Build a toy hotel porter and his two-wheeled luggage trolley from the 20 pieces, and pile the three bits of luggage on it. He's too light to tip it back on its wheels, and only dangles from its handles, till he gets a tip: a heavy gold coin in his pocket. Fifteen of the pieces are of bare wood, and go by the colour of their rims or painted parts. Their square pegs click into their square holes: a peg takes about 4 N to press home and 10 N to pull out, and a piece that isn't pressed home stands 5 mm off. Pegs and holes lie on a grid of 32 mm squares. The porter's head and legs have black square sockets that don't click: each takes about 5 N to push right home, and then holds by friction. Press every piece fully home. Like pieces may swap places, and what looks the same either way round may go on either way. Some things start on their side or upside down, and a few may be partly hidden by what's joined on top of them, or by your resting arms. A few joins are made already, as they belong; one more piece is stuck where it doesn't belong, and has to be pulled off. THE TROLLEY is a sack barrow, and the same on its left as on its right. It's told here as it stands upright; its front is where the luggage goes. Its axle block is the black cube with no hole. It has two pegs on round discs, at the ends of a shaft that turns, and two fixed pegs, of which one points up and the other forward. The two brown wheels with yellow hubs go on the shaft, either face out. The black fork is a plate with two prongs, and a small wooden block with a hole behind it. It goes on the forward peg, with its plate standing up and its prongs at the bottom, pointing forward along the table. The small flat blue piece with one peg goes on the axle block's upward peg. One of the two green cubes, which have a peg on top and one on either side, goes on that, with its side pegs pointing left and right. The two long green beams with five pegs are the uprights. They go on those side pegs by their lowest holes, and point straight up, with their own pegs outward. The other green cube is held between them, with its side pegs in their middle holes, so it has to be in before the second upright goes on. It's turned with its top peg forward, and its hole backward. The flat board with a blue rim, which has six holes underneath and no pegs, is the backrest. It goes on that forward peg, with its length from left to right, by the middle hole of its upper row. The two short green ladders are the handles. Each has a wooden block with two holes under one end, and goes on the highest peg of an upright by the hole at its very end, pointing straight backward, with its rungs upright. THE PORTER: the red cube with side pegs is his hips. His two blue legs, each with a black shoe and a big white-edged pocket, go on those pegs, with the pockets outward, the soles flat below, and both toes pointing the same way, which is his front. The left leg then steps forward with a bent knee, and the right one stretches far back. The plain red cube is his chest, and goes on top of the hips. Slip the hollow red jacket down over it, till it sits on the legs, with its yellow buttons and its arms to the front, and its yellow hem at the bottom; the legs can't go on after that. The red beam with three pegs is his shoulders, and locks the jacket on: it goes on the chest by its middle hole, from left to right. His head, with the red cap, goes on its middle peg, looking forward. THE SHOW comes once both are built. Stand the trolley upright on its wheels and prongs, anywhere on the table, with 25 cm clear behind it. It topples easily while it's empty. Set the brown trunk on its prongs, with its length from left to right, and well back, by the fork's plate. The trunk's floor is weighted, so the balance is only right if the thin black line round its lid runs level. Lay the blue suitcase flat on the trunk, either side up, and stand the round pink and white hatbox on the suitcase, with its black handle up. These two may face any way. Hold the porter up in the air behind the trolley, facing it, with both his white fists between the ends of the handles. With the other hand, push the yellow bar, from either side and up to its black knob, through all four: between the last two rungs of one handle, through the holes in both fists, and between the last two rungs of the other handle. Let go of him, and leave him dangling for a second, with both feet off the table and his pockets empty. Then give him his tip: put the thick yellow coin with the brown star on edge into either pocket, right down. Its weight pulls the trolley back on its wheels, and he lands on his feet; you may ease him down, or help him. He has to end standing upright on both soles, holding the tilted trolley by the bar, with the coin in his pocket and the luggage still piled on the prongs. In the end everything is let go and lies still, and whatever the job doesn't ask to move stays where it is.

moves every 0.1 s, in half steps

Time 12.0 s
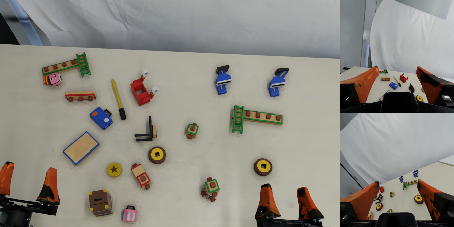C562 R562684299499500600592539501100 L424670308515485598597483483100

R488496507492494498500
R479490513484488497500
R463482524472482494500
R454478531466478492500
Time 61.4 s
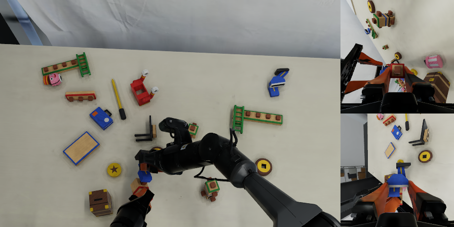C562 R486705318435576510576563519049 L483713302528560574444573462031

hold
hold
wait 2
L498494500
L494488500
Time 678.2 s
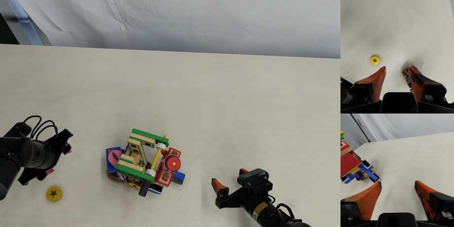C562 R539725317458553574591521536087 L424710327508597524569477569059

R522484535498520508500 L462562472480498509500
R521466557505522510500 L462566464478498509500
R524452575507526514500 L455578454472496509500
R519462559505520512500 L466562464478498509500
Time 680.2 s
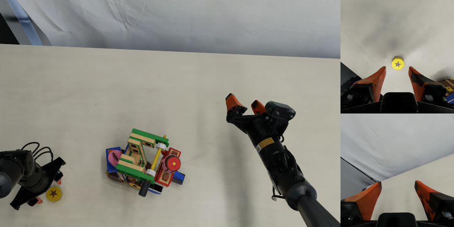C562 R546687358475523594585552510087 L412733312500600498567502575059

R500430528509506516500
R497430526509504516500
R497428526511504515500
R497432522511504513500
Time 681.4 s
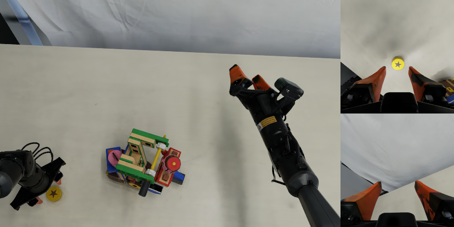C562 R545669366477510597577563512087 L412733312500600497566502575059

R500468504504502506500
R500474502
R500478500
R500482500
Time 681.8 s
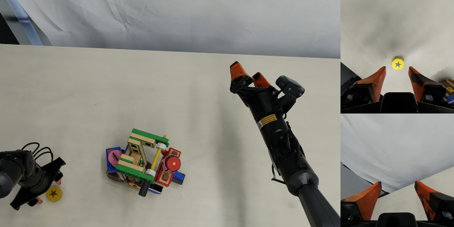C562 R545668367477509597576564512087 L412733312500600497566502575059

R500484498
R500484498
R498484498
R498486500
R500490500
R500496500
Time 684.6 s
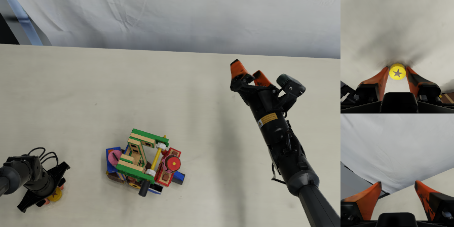C562 R545666367477508597576564513087 L412743313500600497567502574044

L502500500500502498460
L500500500500500500460
L500500500500500500460
L502500500500498500460
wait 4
R506500504496504508500 L500480500
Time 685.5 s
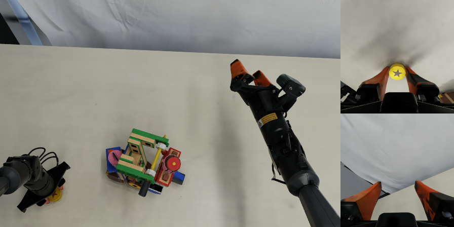C562 R545666367477508597576564512087 L412743313500600497567502574042

R510502507493508516500 L500460502
R515504511487512527500 L502448530512500501490
R517506513484516533500 L503444560524502505490
R515508511485512527500 L501454564526502505490
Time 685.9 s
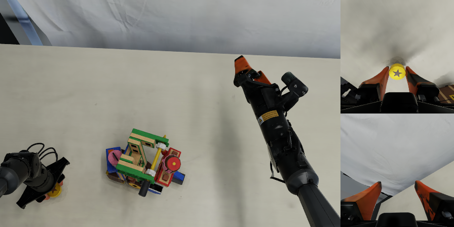C562 R547666368483511598567574504087 L413738316499600501567499575042

R513512511485512527500 L504460574530502504490
R511514511485512527500 L507460588536504504490
R509514510486512529500 L509460596540504504490
R507518510484512531500 L513456599542504504490
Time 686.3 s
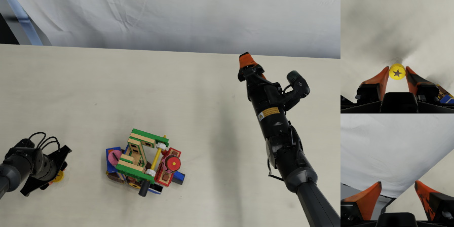C562 R548666369487515598556583495087 L415735327498599516567489573042

R505520510484510531500 L517452599542504502490
R503520510484510529500 L519452597540504502490
R500520508484510529500 L525448595540506500490
R498520506484508531500 L529446595542506498490
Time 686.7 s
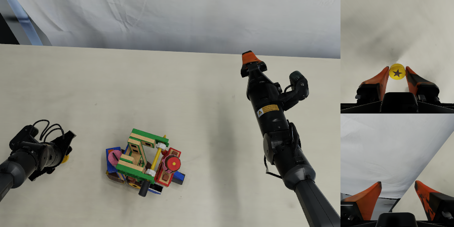C562 R548668370490521597542590485087 L418730339498594534569476569042

R498520506484508531500 L531444590540506496490
R496520504484508531500 L537440588542508494490
R492520504484508529500 L541434586542508494490
R492522504484508531500 L545432584540508494490
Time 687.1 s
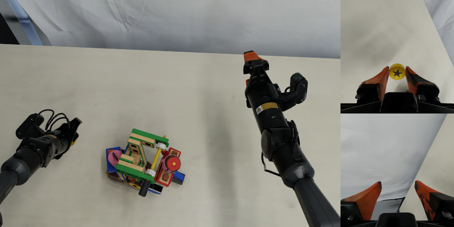C562 R547669370491527596526594476087 L424724350502586551569462561042

R488522503484506531500 L548428582540510492490
R486522503484506531500 L550424577540510490490
R484520501484506529500 L552424573540512490490
R484520501482506531500 L558420569541512488490
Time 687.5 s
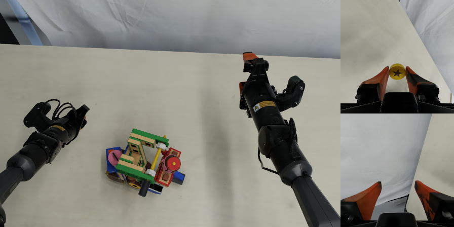C562 R545671370489532594509594469087 L431716360508576564569450551042

R482520501482506531500 L562416565541512486490
R480520499482504529500 L561414561539512486490
R476520499484504531500 L565410557539514486490
R474518497482504531500 L567406551539514484490
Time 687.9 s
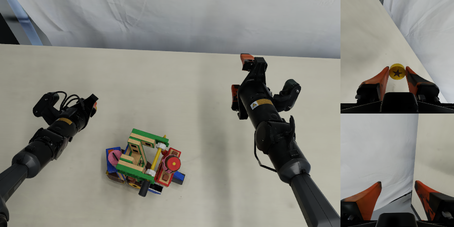C562 R542672370486538591493592461087 L441708367518565574568437538042

R474518497484502531500 L567406547539514482490
R472516498482502531500 L568404542539514482490
R470516496482502533500 L570400538537516480490
R470516496482500531500 L570400532537516480490
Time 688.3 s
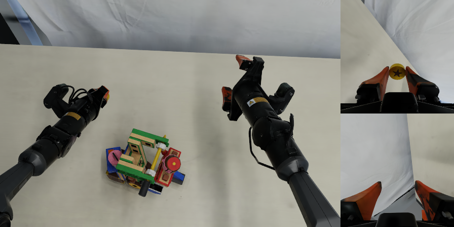C562 R537673369481543588477585454087 L451699372529551581564427524042

R466514494484500531500 L572398526535518478490
R464512494484500531500 L573398520537520480490
R464510494484500529500 L571398516535520480490
R462508494482498529500 L573396510535520478490
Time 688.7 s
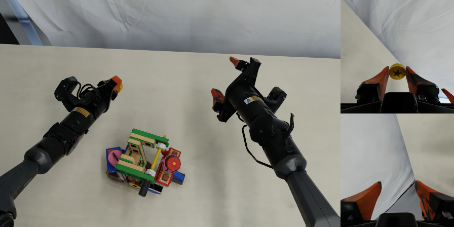C562 R532673368474546585463577448087 L461690374540537584557418509042

R462508492482498531500 L572394504533522476490
R462508492482498531500 L572394500533522478490
R457506490482498533500 L572394494533524476490
R455504488482496533500 L571394488533524476490
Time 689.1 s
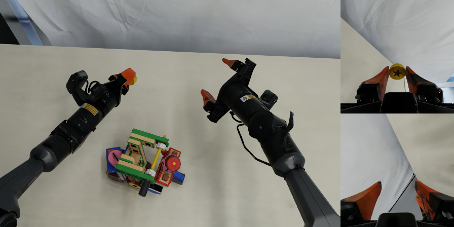C562 R526673366465547581452565441087 L472680374552523582547412494042

R455502488482496531500 L567398484531522476490
R451498487480496533500 L567396478529524476490
R447496485478496537500 L567396474529526476490
R455498486482496531500 L553406477527522479490
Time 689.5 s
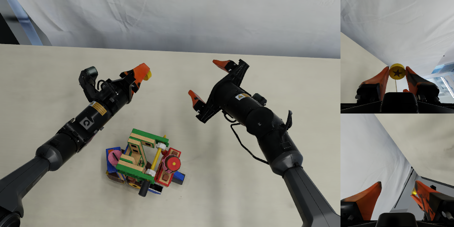C562 R519671364455547576443551435087 L482671372563509577536409481042

R451494485480494535460 L546420490523516483490
R445488483478492537460 L542432504519512487490
R435480477474490543460 L528444506516508491490
R435476475474490543476 L516450501514504493490
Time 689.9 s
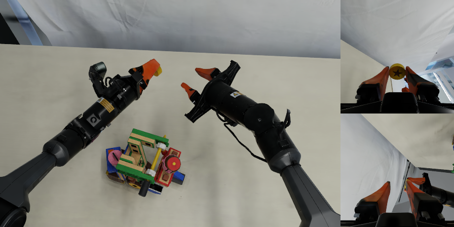C562 R510667361444544570437532429038 L488667372567503574531408476042

R451486481480492533489 L506452498512504495490
R457490490483494525500 L504452496512504495490
R460494498487494521500 L504454498512502495490
R460496502487494519500 L502456498512502495490
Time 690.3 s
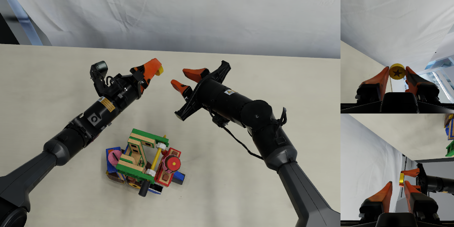C562 R504664360436540566435519426032 L489666372568502573530408474042

R466498502489496515500 L500462498512500495490
R472502505491496511500 L498470496508500496490
R478506507492498506500 L500478496506500498490
R480510509494498504500 L498484498
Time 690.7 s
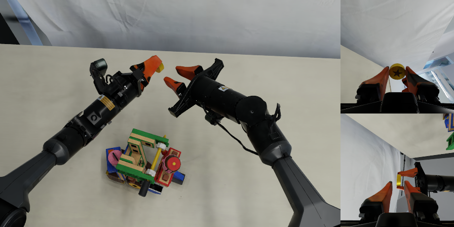C562 R500663361433539564436515425032 L489663372568499573529409471042

R481510511494500502500 L498490498
R483510511 L498496498
R485508511
R493510510
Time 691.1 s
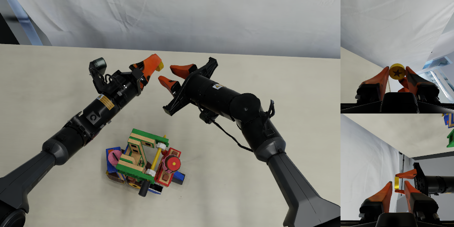C562 R497663362432539563437513424032 L489661372568498573528409470042

R498510508
R500508506
R500508506
R500508506
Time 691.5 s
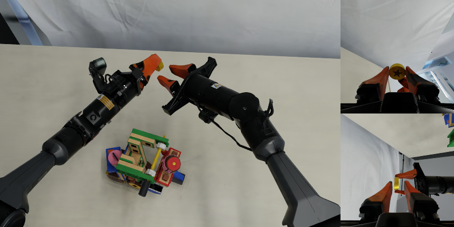C562 R497663362432539562437512424032 L489661372568498573528409470042

R502508506
R502508504
R502504504
hold
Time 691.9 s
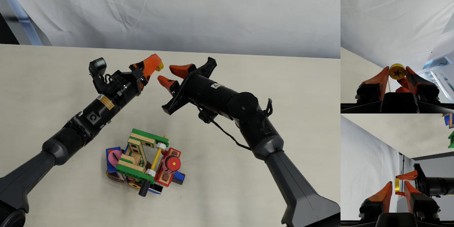C562 R497664363433540563436512424032 L489661372568498573528409470042

hold
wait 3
R492502506500498502500
R487504513
R485504515
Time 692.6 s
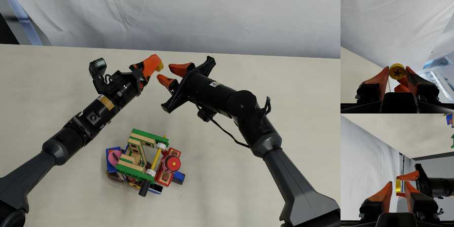C562 R496665365433540562436512424032 L489662372568498573529409471042

R483502513
R485500511
R485502511
R486504509
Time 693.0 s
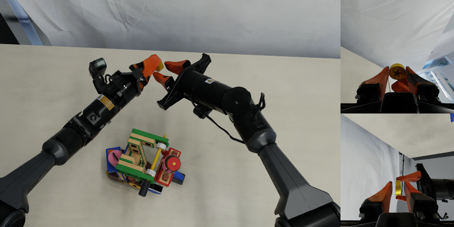C562 R494665367432539562437512423032 L489662372568498573529409471042

R488504509
R490502509498500502500
R494500504
hold
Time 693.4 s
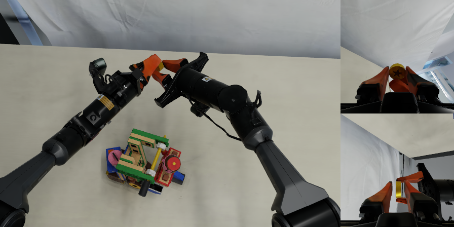C562 R492666368432539562436511424032 L489662372568498573529409471042

hold
hold
R498502498500498500492
R498504496500498500492
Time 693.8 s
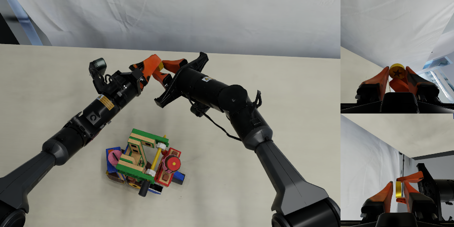C562 R492666368432539562436510424027 L489662372568498573529409471042

R498504496500498500472
R498504496500500500475
R500504498498500502488
R500504498498500502488
R500504498498500500488
R500504498
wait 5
L500500500500500500516
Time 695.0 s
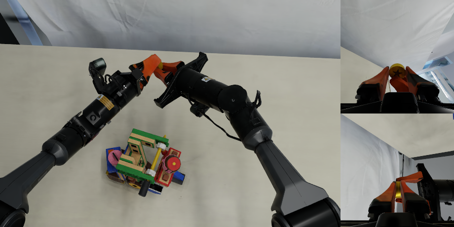C562 R492666368432539562437511423013 L489661372568498573529409471043

L500500500500500500516
L502500500500500500513
R500496498 L500504502
R500494500 L500504502
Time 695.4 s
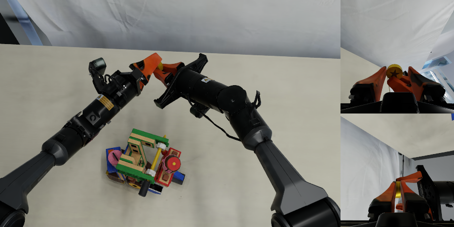C562 R492667368432540561436510423013 L489661371568497573528409470056

R500494500 L500504502
R500496498 L500504502
R498496498 L500504502
R498496500 L500504502
R500496500
R500496500
R500496500
R500496500
R500496500
R498496500
R498496500
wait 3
L485504489
L473504475
L454508458498498502500
L439508447500496502500
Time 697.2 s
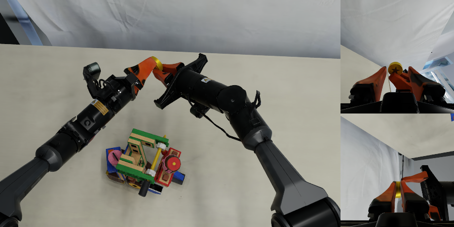C562 R492667368432540561437510423013 L484661368567498574529409471056

L448508455
L441510481499488512500
L432512502497478520500
R516506495502496494490 L416520510494468530500
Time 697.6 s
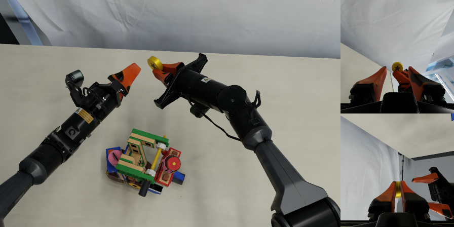C562 R492667368432540561437510423013 L475661364562502579537411473056

R531512488503490486490 L406530511490464533500
R545534480499484478490 L404536503484466533500
R561554475495482472490 L408538497482468531500
R553554475493486474490 L428534494485476523500
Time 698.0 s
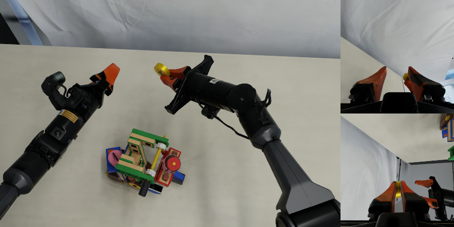C562 R498671365431547555445516418013 L461663365545516588555418487056

R551564473489486477490 L435536489485480521500
R549568471487486479490 L435536483483482521500
R552574469485486479490 L433538480481480523500
R554576465483486479490 L432540474479482523500
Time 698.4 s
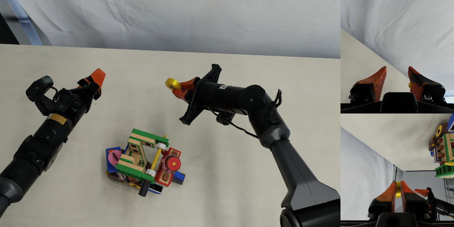C562 R505681361433559546454516413013 L451667363534527590565424499056

R554580463481486479490 L434544467477484523500
R552580461479486479490 L436546463475484521500
R552584457477484481490 L438548457473486521500
R550586453475484483490 L439550451473488521500
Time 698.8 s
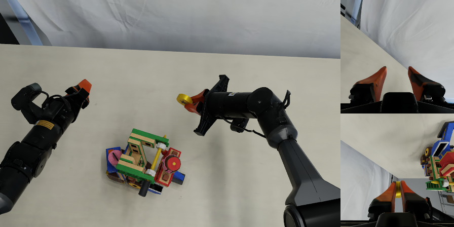C562 R512691356437569535462513408013 L442671357524541588572432512056

R549588451473486485490 L441550447473490521500
R545586446471488488490 L447550443471494522500
R541584440469488488490 L453550436469496520500
R537582436469488490490 L458552434469498518500
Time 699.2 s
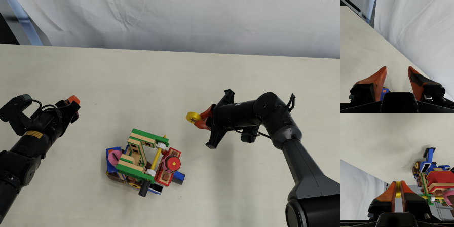C562 R519702348440577522469503405013 L435677348516555582579443523056

R516572427472488492490 L465548438473498513500
R500564418474490493490 L471542443475500511500
R488556417476490495490 L477538451478500509500
R474538425484494499490 L484528467484500507500
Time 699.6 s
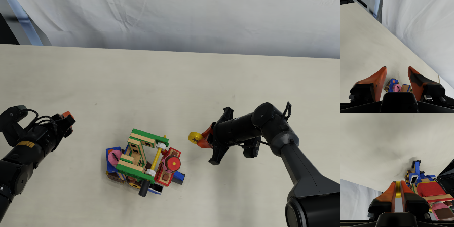C562 R519711338442581509474492404013 L431681340513565575582450529056

R467520440492496500490 L489522481490500503500
R467512454 L491516490
R472508467 L494514492
R481508475 L494514492
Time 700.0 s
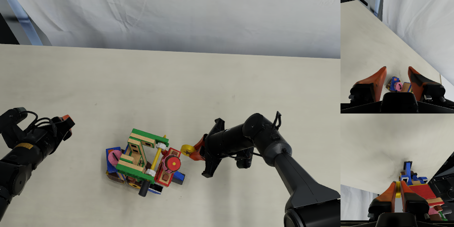C562 R514712331443582506477491403013 L431682339513566574582451529056

R485508479 L494512492
R487508479 L494510496
R487508479496504500490 L496506498
R487508479496504500490 L498504498
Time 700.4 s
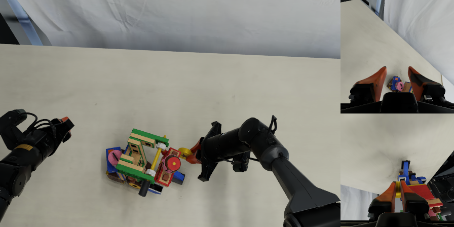C562 R512713329443582507477492403013 L430683338513567573582452530056

R487508479496504502490
R489510481
R493508486
R497508490
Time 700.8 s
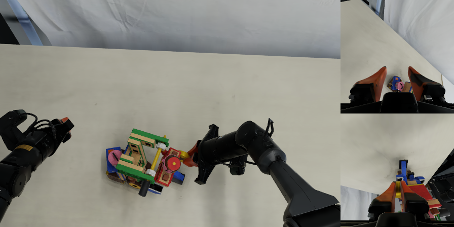C562 R510713327443582506476491403013 L430684338513568573582452530056

R500506492
R502506492
R502506492
R502506492
R500506494
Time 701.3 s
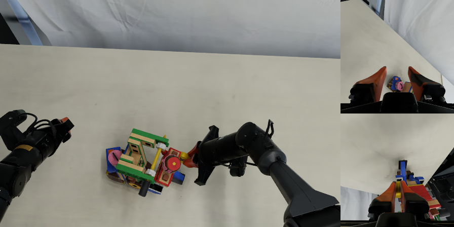C562 R510714326442581506476490404013 L430684338513568573582452531056

R500504496
hold
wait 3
R492498500498498500490
R486496501496498498490
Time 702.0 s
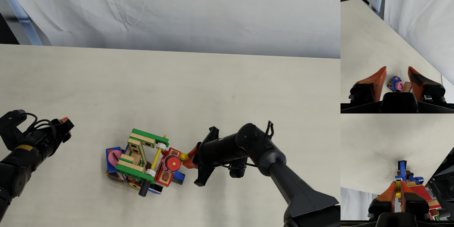C562 R510714326442581506475490404013 L430684338513568573582452531056

R482494501496496498490
R484496501
R486502501
R486506499
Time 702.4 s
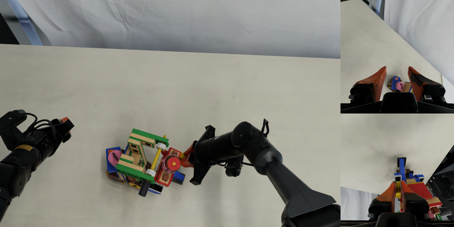C562 R507713326442581506475489404013 L430684338513568573582452531056

R488506501
R490506501500498498490
R492506502504500498490
R496506504
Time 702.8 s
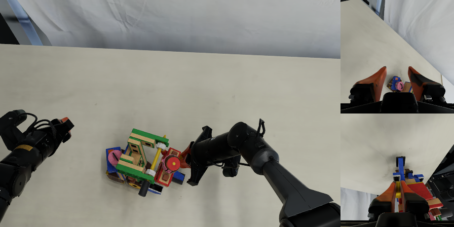C562 R506713326442582506476489404013 L430684338513568573582452531056

R498504502
hold
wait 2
R500506500502500498490
R498508500506502496490
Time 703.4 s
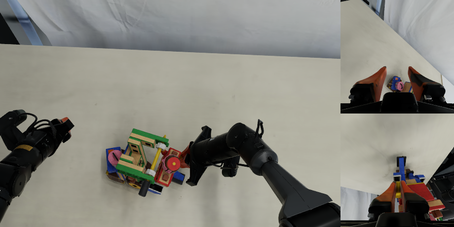C562 R505714326443582507475491404013 L430684338513568573582452531056

R498512500508502496490
R498510500512502495490
R498510502512502495490
R496510502512502497490
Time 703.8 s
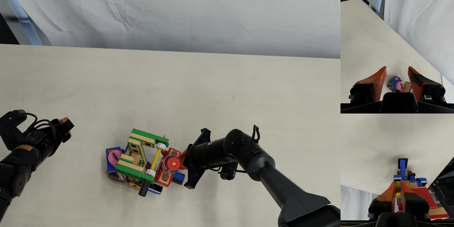C562 R505716326446583512474496404013 L430684338513568573582452531056

R496508500508502498490
hold
hold
hold
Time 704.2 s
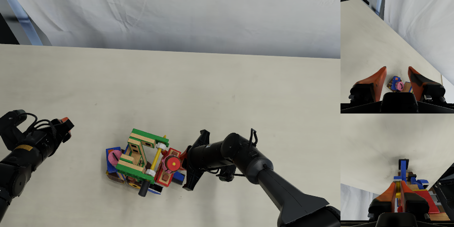C562 R505717326446583514473499404013 L430684338513568573582452531056

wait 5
R500498500500500500514
R500500500500500500509
R500500500500500500506
hold
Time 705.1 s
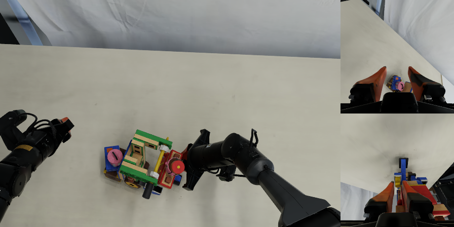C562 R505716326446583515473500404022 L430684338513568573582452531056

hold
hold
R502502500
R502500502
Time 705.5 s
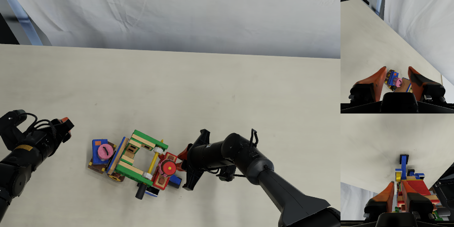C562 R505716326446583515473500404022 L430684338513568573582452531056

R508492500
R514484495
R528472497
R544466498
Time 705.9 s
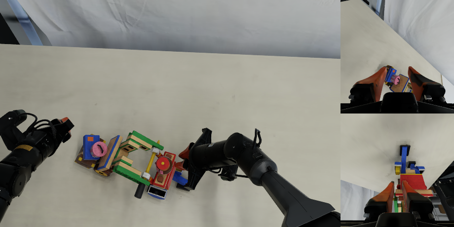C562 R506713326446582516472500404022 L430684338513568573582452531056

R558464503
R563462511
R559466519
R551472523
